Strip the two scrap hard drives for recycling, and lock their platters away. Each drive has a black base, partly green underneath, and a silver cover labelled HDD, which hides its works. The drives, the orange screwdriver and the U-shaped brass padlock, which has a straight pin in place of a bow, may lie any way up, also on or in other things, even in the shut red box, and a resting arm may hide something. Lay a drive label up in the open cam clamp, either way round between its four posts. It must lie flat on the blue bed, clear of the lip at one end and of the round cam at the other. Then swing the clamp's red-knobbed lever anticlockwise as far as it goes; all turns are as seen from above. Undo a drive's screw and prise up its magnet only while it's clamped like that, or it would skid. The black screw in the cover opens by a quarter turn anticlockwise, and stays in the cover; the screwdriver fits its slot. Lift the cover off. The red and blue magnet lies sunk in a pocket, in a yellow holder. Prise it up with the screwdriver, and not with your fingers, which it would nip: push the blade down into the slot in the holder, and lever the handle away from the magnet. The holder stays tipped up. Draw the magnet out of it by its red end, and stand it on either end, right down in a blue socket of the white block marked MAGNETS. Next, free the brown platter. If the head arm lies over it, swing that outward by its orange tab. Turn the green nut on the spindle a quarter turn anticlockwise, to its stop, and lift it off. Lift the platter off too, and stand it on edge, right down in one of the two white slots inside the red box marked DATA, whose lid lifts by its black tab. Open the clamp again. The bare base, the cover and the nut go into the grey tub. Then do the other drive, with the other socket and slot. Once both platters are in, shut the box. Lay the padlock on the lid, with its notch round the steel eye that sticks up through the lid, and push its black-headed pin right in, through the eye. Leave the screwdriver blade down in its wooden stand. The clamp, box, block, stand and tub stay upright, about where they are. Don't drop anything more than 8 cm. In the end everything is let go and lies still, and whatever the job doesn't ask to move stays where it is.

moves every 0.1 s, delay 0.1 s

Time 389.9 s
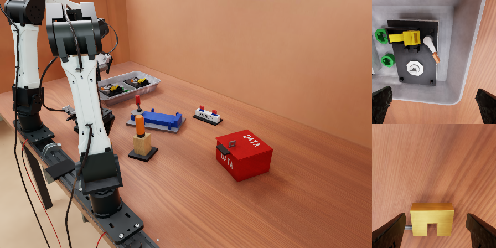C530 R425627435500600504543497590069 L401604531504599511429510431090

R504516496495501499500
R504513496496501500500
R503511496496501500500
R504511495496501500500
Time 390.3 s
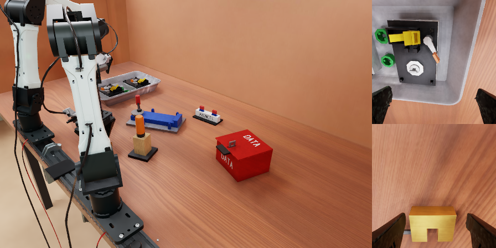C530 R425627435500600504543497590069 L401604531504599511429510431090

R504511494495501500500
R504511494495501500500
R504509495496501500500
R503506496
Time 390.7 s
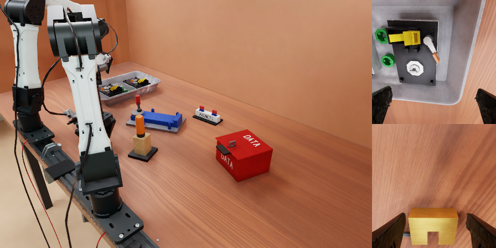C530 R426629435500600501544499590069 L401604531504599511429510431090

R501503497
R501502497
R501502498
R501501498
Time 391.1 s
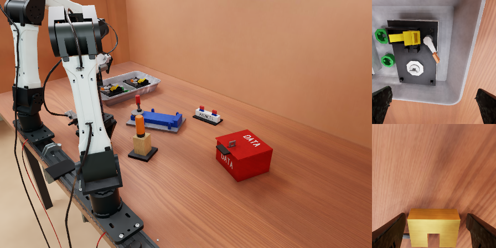C530 R426630434500600500544500590069 L401604531504599511429510431090

R501501498
R500501498
R500501498
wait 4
R500501498
hold
R500501499500500499460
R500500499500500500460
R501500500500500500460
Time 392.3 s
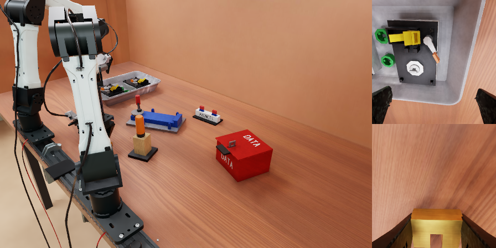C530 R426630434500600500544500590050 L401604531504599511429510431090

R501500500500500499460
R500500500500500499460
hold
hold
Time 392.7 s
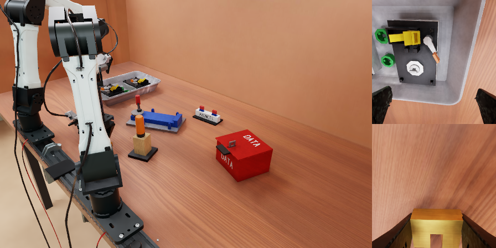C530 R426630434500600500544500590050 L401604531504599511429510431090

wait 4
R500490505504500501490
R498480509507500502490
R496464512508500503490
R495448515508500503490
R503437520509505503490
R511432529512511504490
R525434530512518504490
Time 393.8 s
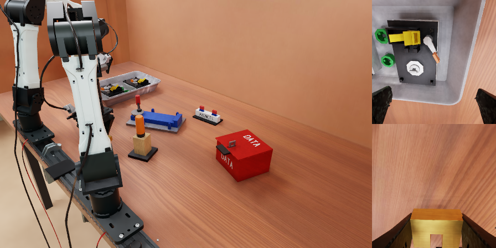C530 R428619434501600498547502588050 L401604531504599511429510431090

R534438529511523503490
R537440529511525503490
R538439528511525503490
R539447526510526502490
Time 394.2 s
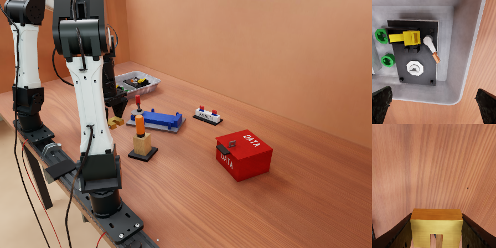C530 R441606439500600498568501574050 L401604531504599511429510431090

R539456524508526501490
R525468518507518501490
R526473516507518501490
R530475514506519501490
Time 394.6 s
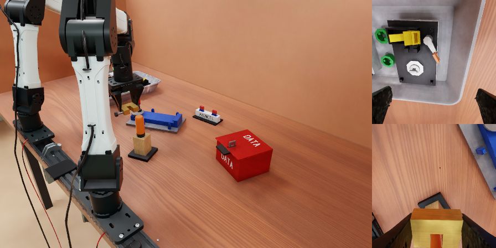C530 R451598442500600500582499557050 L401604531504599511429510431090

R527477513506517501490
R530478513507518500490
R533480511506520500490
R527482510506516500490
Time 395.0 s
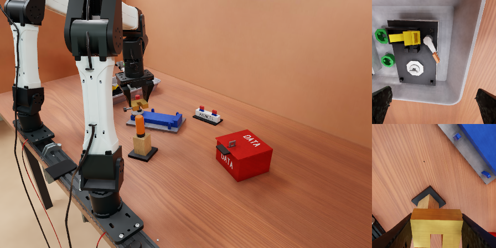C530 R463595443501600501593499538050 L401604531504599511429510431090

R532484510506518500490
R535484508506520500490
R529485508506517500490
R531485506506518500490
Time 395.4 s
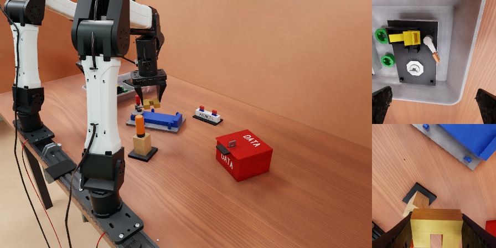C530 R473595443501600501598499520050 L401604531504599511429510431090

R535485505507520500490
R529485506507516500490
R532485503506518500490
R534485503506519499490
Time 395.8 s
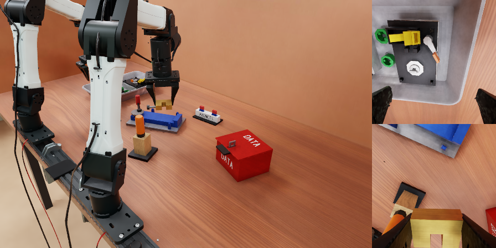C530 R481595442501600501600499504050 L401604531504599511429510431090

R528485504507516499490
R532485500507518499490
R535485498506520499490
R530485500506516499490
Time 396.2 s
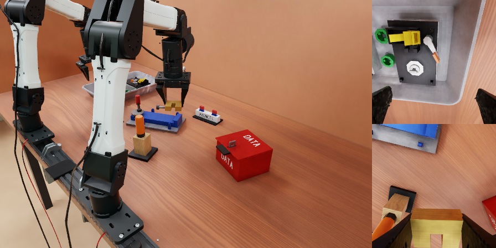C530 R491595439502600501599499485050 L401604531504599511429510431090

R533485499506518499490
R535485496507519498490
R531485498507516498490
R533485494506518498490
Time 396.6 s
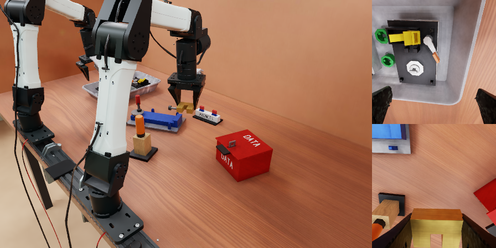C530 R501595435502600501594499467050 L401604531504599511429510431090

R535486493506520498490
R530486496506517498490
R532487492506518498490
R534487490506519497490
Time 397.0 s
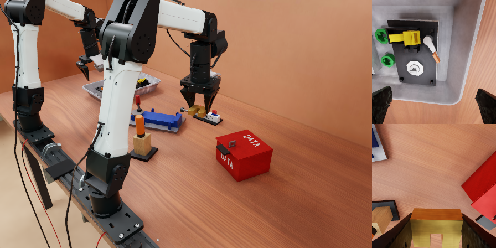C530 R509596431502600501587499451050 L401604531504599511429510431090

R530486493506516497490
R531490489506518497490
R531493486505519498490
R527494487505517498490
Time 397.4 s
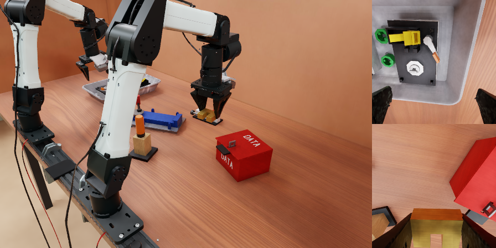C530 R518596425502600501576499435050 L401604531504599511429510431090

R527497483504518498490
R528498481504519498490
R523498482503517499490
R527496482504517498490
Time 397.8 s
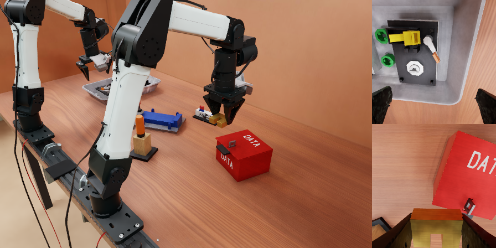C530 R526597418503600502562499422050 L401604531504599511429510431090

R528493486505516497490
R530490487505516495490
R524488493505512495490
R518492499505508495490
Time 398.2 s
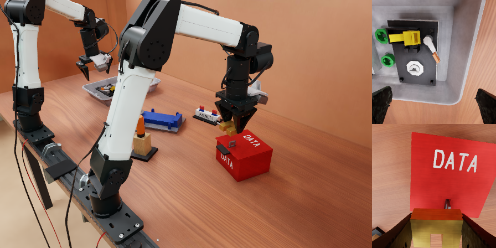C530 R532600411503600501550500413050 L401604531504599511429510431090

R514495501505506496490
R511499500504505497490
R508502498503505498490
R505504497502504499490
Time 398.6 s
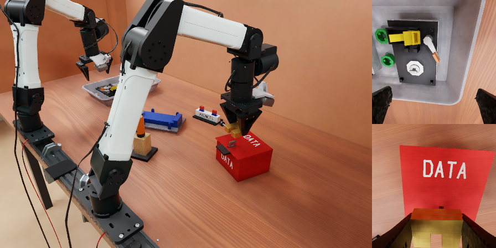C530 R535601411506600503546500411050 L401604531504599511429510431090

R503504497502503500490
R503503497502503500490
R504503497502503499490
R504502498502503499490
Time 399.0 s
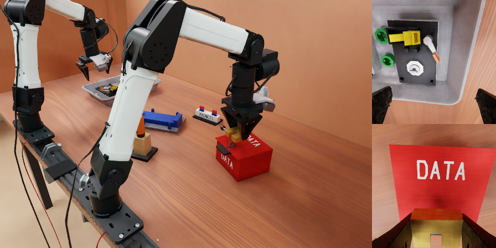C530 R535604410504600502544500410050 L401604531504599511429510431090

R504500499502503499490
R504497499502502499490
R504496500502502499490
R504495500502502498490
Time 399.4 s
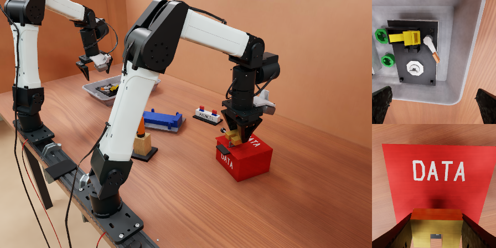C530 R536605409504600502543500409050 L401604531504599511429510431090

R504494501502501498490
R504494500502501498490
R503494500502501498490
R503494501
R501494501
R500494502
R500495502
R500495502
R500495501
R500495501
R500495501
R500496501
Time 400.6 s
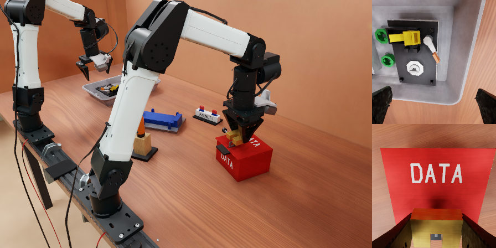C530 R536604409505600503542501409050 L401604531504599511429510431090

R500498500
hold
hold
hold
R499500501
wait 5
R498501500499499501490
R498502500497499503490
R498501500497499503490
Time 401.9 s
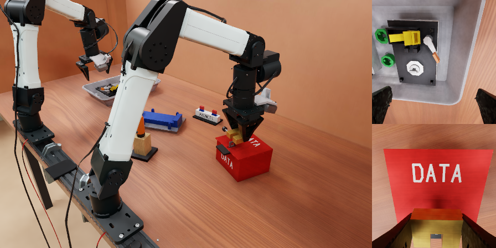C530 R536604409505600503542501409050 L401604531504599511429510431090

hold
R506501503
R506501503
R506501503
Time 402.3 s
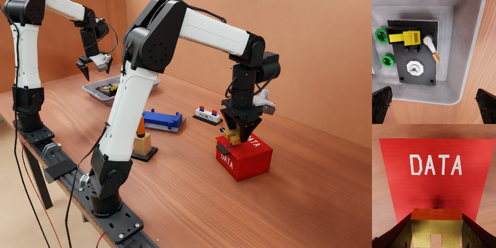C530 R535603409503600502542500409050 L401604531504599511429510431090

R505503502
R503505501
R500506500
R500504500
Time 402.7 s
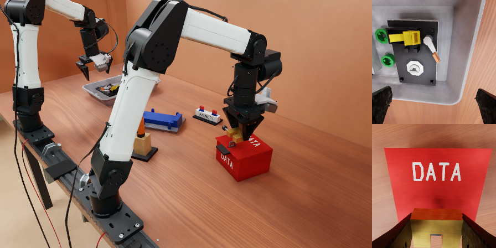C530 R536604409503600502542500409050 L401604531504599511429510431090

hold
hold
hold
hold
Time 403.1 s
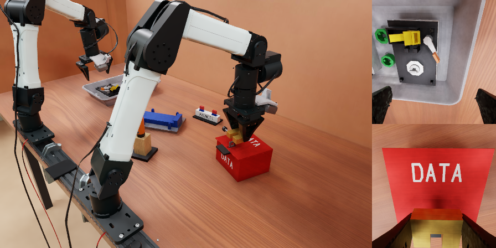C530 R536604409503600501542500409050 L401604531504599511429510431090

hold
R500504500500500501490
R500507499499500502490
R499510499499500503490
R499510499499500503490
R499508499499500503490
R499508499
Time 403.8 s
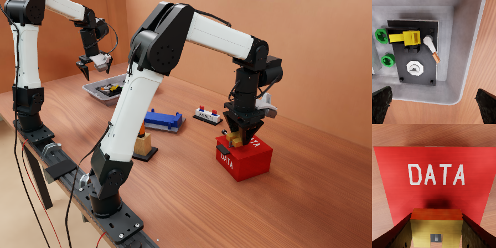C530 R536607409500600500542500409050 L401604531504599511429510431090

R499508499499500502490
R498508498499500503490
R498507498
R499504499
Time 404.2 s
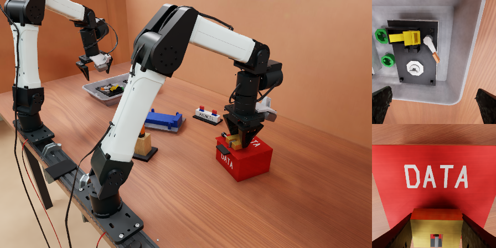C530 R536610409498600499542500409050 L401604531504599511429510431090

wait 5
R500501499
R500501499
hold
hold
hold
hold
R500501499500500500522
R499501500500500500522
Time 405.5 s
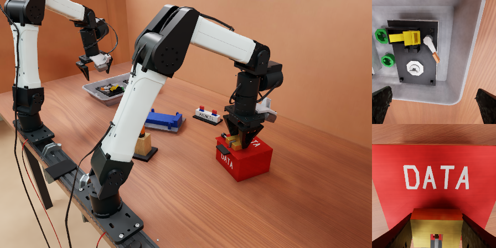C530 R536610409498600498542500409051 L401604531504599511429510431090

R499501500500500500519
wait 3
R499501499
R499501499
R500491500501501498500
R501480501503501495500
R497470501503500495500
R492459501503500495500
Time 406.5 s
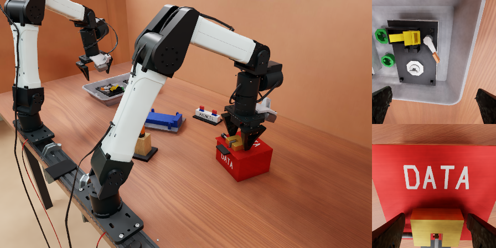C530 R535609409498600499542500409070 L401604531504599511429510431090

R491467501504500494521
R495479505505501493521
R492491504504501495510
R489500501502501498500
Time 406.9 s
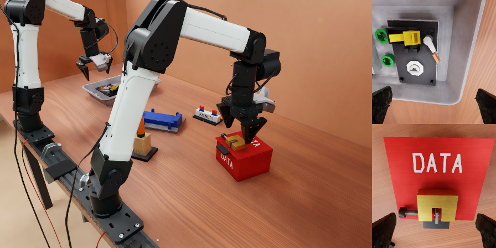C530 R534602409502600501542500409091 L401604531504599511429510431090

R489501501
R490499502502501498500
R490497503503501497500
R491496502503501497500
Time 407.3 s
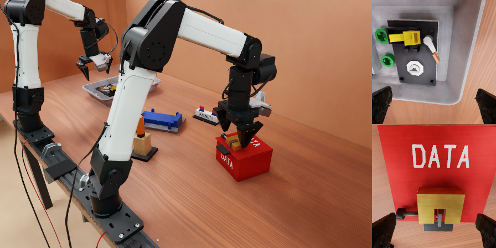C530 R531606408501600501542500409091 L401604531504599511429510431090

R493494502502501498500
R495493502502501498500
R496492502502501498500
R496492502502501498500
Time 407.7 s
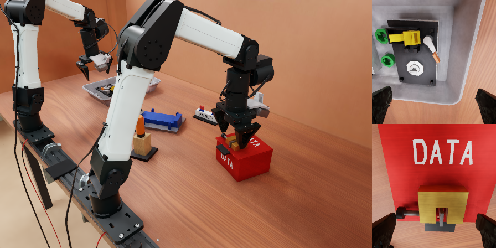C530 R531606408502600501542500409091 L401604531504599511429510431090

R496492502502501498500
R497493502
R498496502
hold
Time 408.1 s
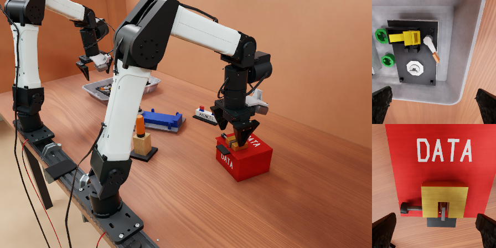C530 R530604409504600502542501409091 L401604531504599511429510431090

hold
hold
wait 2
R500505500
R500509500499500501500
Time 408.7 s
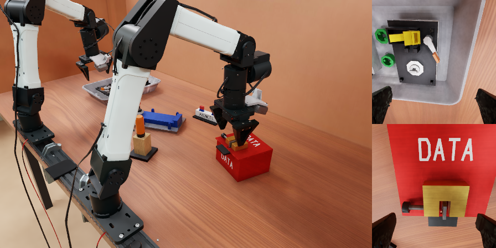C530 R530604409504600503541501409091 L401604531504599511429510431090

R499510499498499503500
R499511500498499503500
R499514500498499503500
R499517500498499504500
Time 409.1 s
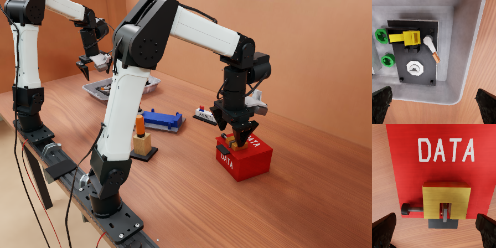C530 R530605409504600503541501409091 L401604531504599511429510431090

R499519499497499505500
R498518499497499505500
R499515499497499504500
R499512499498499503500
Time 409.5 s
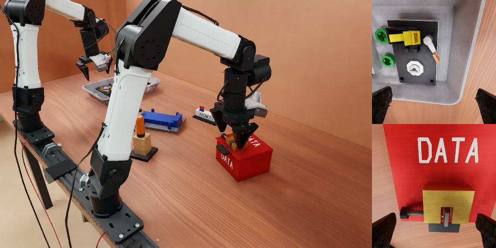C530 R530606409503600503541501409091 L401604531504599511429510431090

R499512499498499503500
R499512499498499503500
R499510499498499503500
R499507499
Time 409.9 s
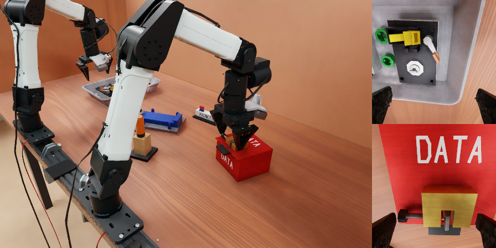C530 R529609409500600501541501409091 L401604531504599511429510431090

R500502499
hold
R500500500500500500460
R500500500500500500460
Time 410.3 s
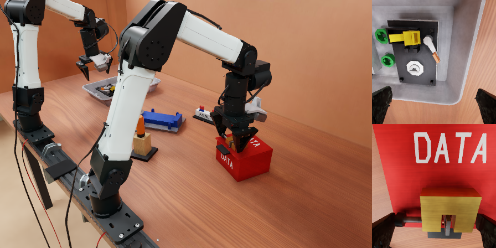C530 R529609409500600501542501409071 L401604531504599511429510431090

R500500500500500500460
R500500501500500500460
R500500501500500500460
R500500501500500500460
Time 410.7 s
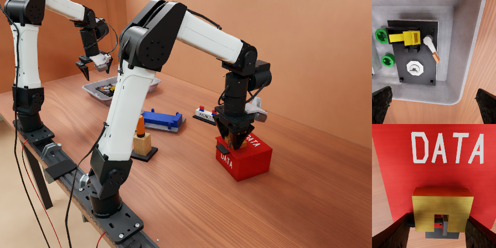C530 R529610409500600500542500409058 L401604531504599511429510431090

hold
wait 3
R500500501500500500524
R500500501500500500524
R500500501500500500520
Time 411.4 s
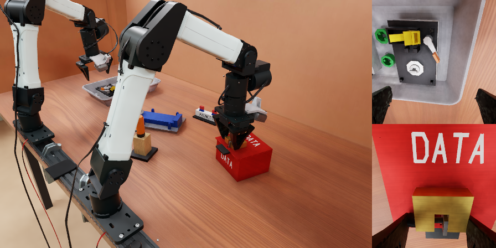C530 R529610409500600500542500409080 L401604531504599511429510431090

R501498499
R502498499
R502498499
R502498499
R502498499
R506479502503501495500
R511460505507501490500
R508444503508501488500
R501432499508501488500
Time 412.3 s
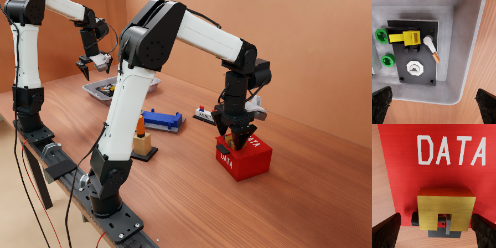C530 R530605410502600502542501409080 L401604531504599511429510431090

R493445493506501491500
R490465491504501494500
R487481489502501497500
R485490488
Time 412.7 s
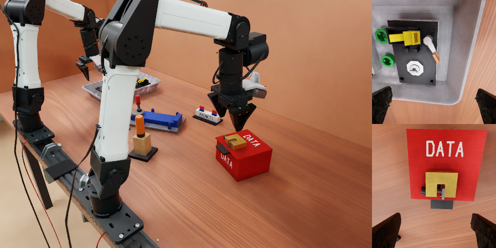C530 R527592408509599507543502410080 L401604531504599511429510431090

R485493487
R487494489
R488494490
R488494490
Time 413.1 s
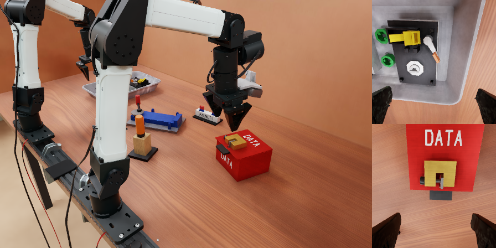C530 R524591406509599507543502410080 L401604531504599511429510431090

R488494490500501500500
R489494490
R492495492
R493496493
